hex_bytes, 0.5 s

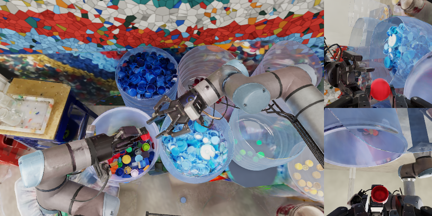R -24 636 192, -81 31 -49, 52 -1 -86, 49. L -65 644 178, 79 46 41, -39 89 -24, 34. Camera 1005, 0 92 38, 100 0 0

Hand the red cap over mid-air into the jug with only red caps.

8017FB80E8008008006F0800800800800800800FFF
